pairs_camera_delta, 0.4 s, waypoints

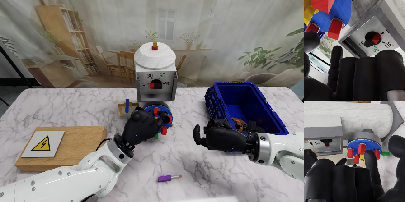R 179 96 521, -17 -7 98, 94 27 18, 28, tips -17 -138 197, -5 -169 191, -30 -138 95, -13 -136 83, 2 -128 80. L 14 61 521, 41 -6 91, 41 -88 -24, 29, tips -34 148 186, -23 175 182, -29 139 86, -18 136 76, 1 130 70. Camera 624, 0 -68 -73

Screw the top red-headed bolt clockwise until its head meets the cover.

R: position x=+0 y=+0 z=+0 grip=+4 thumb thumb_x=+0 thumb_y=+0 thumb_z=+0 index index_x=+0 index_y=+0 index_z=+0 little little_x=+0 little_y=+0 little_z=+0 | L: position x=+8 y=-13 z=+15 rotation rx=+7.9 ry=-5.8 rz=+0.6 grip=+3 thumb thumb_x=+0 thumb_y=+0 thumb_z=+0 index index_x=+0 index_y=+0 index_z=+0 little little_x=+0 little_y=+0 little_z=+0
